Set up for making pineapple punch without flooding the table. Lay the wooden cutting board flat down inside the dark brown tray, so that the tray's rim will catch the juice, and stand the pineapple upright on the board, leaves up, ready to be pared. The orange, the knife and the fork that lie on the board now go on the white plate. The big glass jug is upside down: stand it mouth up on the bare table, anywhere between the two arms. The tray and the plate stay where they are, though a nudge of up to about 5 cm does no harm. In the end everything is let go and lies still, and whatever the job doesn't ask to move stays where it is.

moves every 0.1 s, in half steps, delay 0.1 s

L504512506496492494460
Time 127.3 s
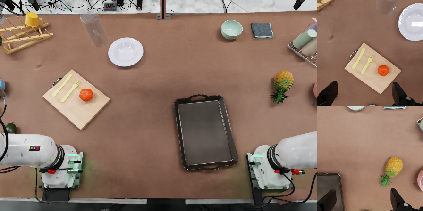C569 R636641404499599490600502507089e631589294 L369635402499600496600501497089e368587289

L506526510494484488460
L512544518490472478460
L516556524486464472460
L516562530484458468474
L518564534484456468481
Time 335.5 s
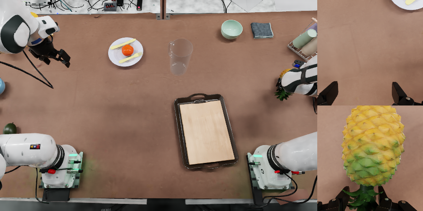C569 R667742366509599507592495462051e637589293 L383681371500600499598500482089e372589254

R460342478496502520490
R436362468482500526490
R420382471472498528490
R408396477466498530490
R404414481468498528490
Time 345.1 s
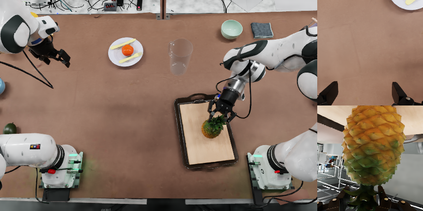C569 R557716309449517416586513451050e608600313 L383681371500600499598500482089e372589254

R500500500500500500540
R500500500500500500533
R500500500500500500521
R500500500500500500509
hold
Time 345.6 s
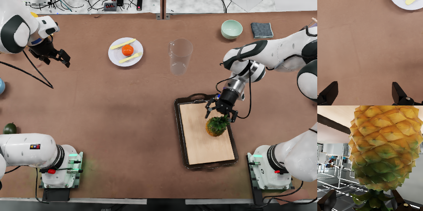C569 R557715309449517416586513451089e608600313 L383681371500600499598500482089e372589254

hold
hold
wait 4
R512494522
R524486542
R536480560
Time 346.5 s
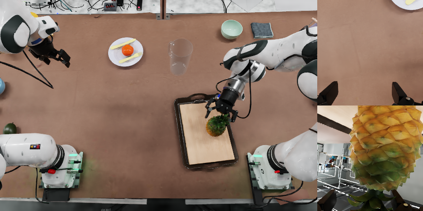C569 R557715310449517416586514450089e608600313 L383681371500600499598500482089e372589254

R548474570
R552464572
R552458568498496498500
R548430560498494496500
R544404554496494496500
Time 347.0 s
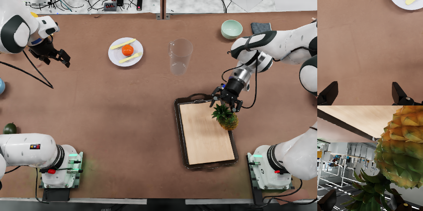C569 R563710322446517418584516448089e612600315 L383681371500600499598500482089e372589254

R540384546498492494500
R538372538500494494500
R534378528502494492500
R532390518502496492500
R528416510502496494500
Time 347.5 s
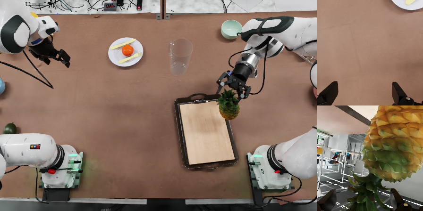C569 R567693332447515417584516449089e616597313 L383681371500600499598500482089e372589254

R526436502502496494500
R522460498500494494500
R518474494500494494500
R518482492500494494500
R516484492500494494500
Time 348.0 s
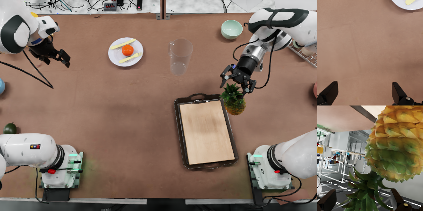C569 R568685334447516417584517449089e620594308 L383681371500600499598500482089e372589254

R516484492500494494500
R516484492500494494500
R514486494500496494500
R508488496
R504492496
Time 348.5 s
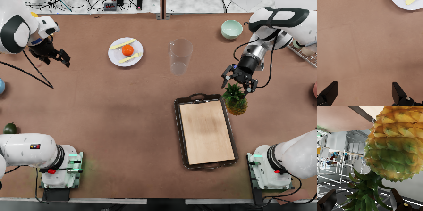C569 R570684333449516416586514451089e620594308 L383681371500600499598500482089e372589254

R500496496
R498500496
R498504496
R498504496
R498504496
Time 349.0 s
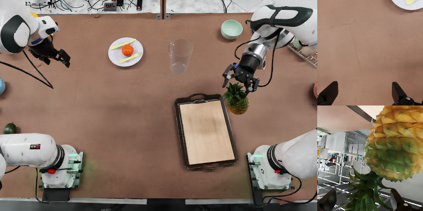C569 R570682333449518416586514451089e621593307 L383681371500600499598500482089e372589254

R500504498
R500504498
R500504500
hold
hold
hold
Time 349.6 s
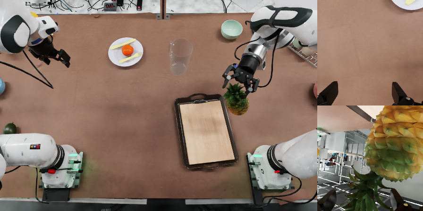C569 R571683333449517415586514451089e620593307 L383681371500600499598500482089e372589254

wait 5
R498502502500500500460
R498502502500500500460
R498502502500500500460
R498502502500500500460
R498502500500500500460
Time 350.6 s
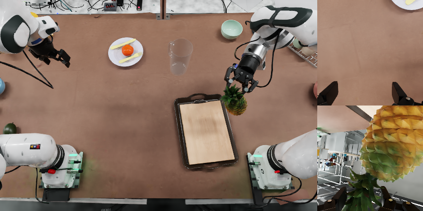C569 R571683333449517416586514451056e620593307 L383681371500600499598500482089e372589254

R498502500500500500460
R498502500500500500460
R498500500500500500460
R498500500500500500460
hold
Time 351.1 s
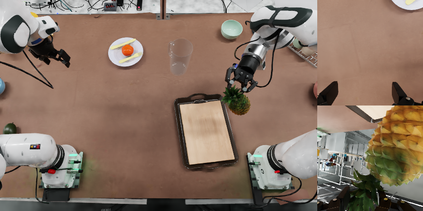C569 R570683333449518416586514451049e620593307 L383681371500600499598500482089e372589254

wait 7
R494506492500504510490
R488514482500506520490
R480524468500508536490
R476532456500510544490
R472538450498510550490
R472538450498512552490
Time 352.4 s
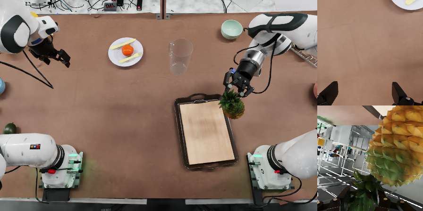C569 R567686328445510417582527449048e619594308 L383681371500600499598500482089e372589254

R472540452498512552490
R474540454498514552490
R476544460498512546490
R482544468498510538490
R486538476498508530490
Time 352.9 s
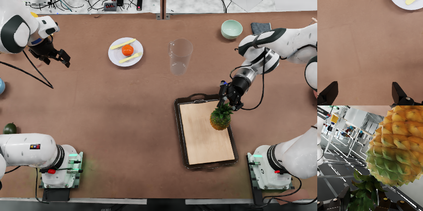C569 R561695319440493420567549445048e614600316 L383681371500600499598500482089e372589254

R490532486498508522490
R492524490498508518490
R496518496500506514490
R498514498500506512490
R498512500500504510490
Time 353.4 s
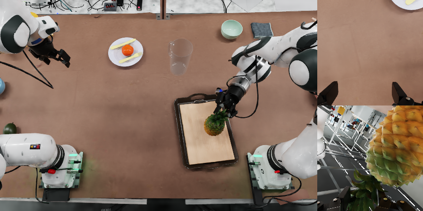C569 R559702314439486422561555443048e610605323 L383681371500600499598500482089e372589254

R498508502500504508490
R496510502500504508490
R496512502502504508490
R496516502502504510490
R498512504500504508490
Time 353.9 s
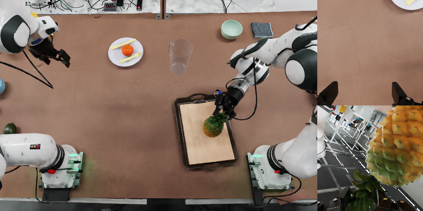C569 R559704313439485422559557442048e609607325 L383681371500600499598500482089e372589254

R498508506500504508490
R500504508500504506490
R500500510500504506490
R500498512502502506490
R500498512502502506490
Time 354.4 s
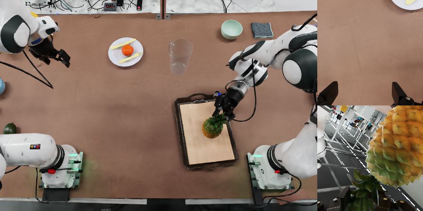C569 R558706312439484423558557442048e608609326 L383681371500600499598500482089e372589254

R500498510
R502498506
hold
hold
hold
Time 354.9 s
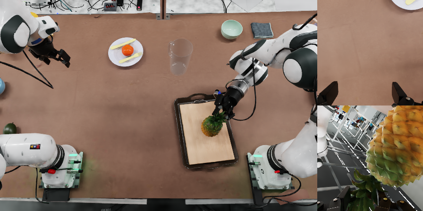C569 R558706314438483423556559442048e609609327 L383681371500600499598500482089e372589254

R500496498
hold
hold
hold
hold
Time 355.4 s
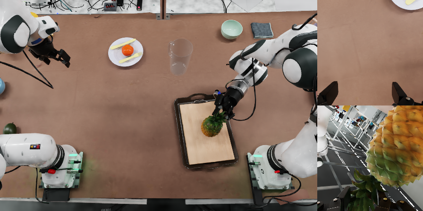C569 R558706314438482423556559442048e609609327 L383681371500600499598500482089e372589254

hold
R500506498
R500512498
R500518498
R500522498
R500520500
R500522500
R500522500
R500518500
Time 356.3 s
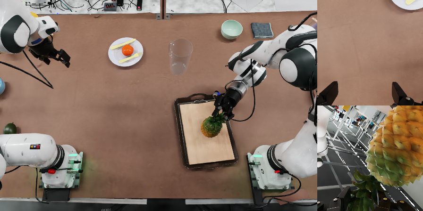C569 R558708314438482423556559441048e608611328 L383681371500600499598500482089e372589254

R500516498
R500514498
R500514500
R500516500
R500516500
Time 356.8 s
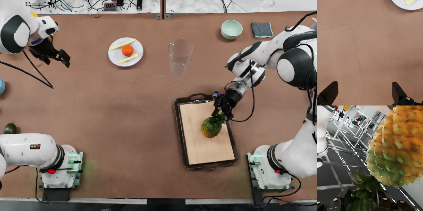C569 R558709314439481423556559441048e607613330 L383681371500600499598500482089e372589254

R500518500
R500518498
R500520498
R500520498
R500522500
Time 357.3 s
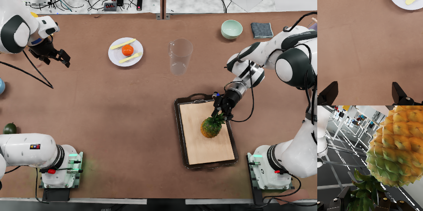C569 R558710314439481423556559441048e607614330 L383681371500600499598500482089e372589254

R500524500
R500526500
R500500500500500500490
hold
hold
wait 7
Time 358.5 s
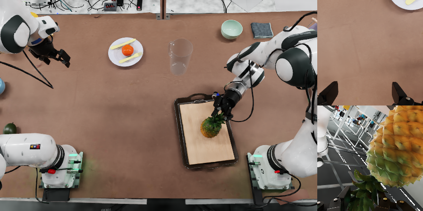C569 R558710314439481423555559441048e607614331 L383681371500600499598500482089e372589254

hold
R500506498
R500510498
R500510498500500500514
R502512500500500500510
R502512500500500500520
R502514500500500498518
R502518500502500498509
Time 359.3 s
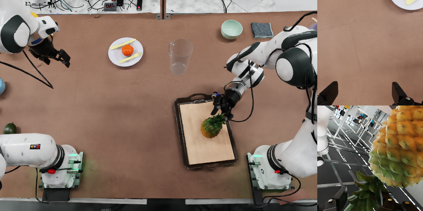C569 R558709314439479424555559440062e607614331 L383681371500600499598500482089e372589254

R502524498
R502524498
R502524498
R502524498
R502524498
R502524498
R502524498
R502524498
R502524498504500496511
R502524498504500496511
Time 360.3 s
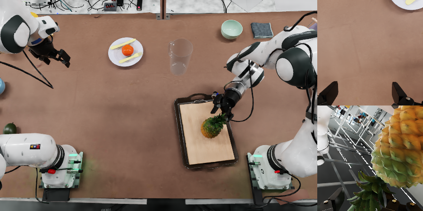C569 R558709314439479424554559440068e607614331 L383681371500600499598500482089e372589254

R502524498504500496511
R502530496504500494500
R502532496504500494500
R502532496504500494500
R502532496504500494500
R502532496504500494500
R502532496504500494500
R502532496504500494500
R502532496504500494500
R502532496504500494511
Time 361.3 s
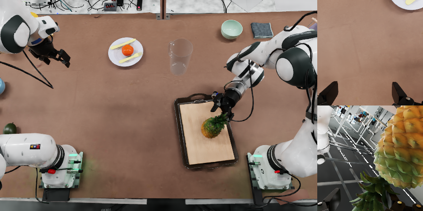C569 R558708314439478424554559440078e607614331 L383681371500600499598500482089e372589254

R502532496504500494511
R502532496504500494511
R502538496506500492500
R502538496506500492500
R502538496506500492500
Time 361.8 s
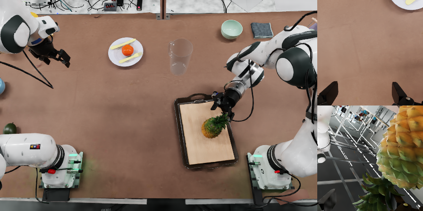C569 R558707314440477424553559439089e607614331 L383681371500600499598500482089e372589254

R502538496506500492500
R502538496506500492500
R502538496506500492500
R502538496506500492500
R502538496506500492500
R502538496506500492500
R502538496506500492500
R502538496506500492500
R502538496506500492500
R502538496506500492500
R502538496506500492500
R502538496506500492500
R502538496506500492500
R502538496506500492500
R502538496506500492500
R498536496506500492500
R492534496506500492500
R488532494506500492500
R484528494506500492500
R478526494506500492500
R474524494506500492500
R470522494506500492500
R470520494508502492500
R470514494508502492500
R472510496508502492500
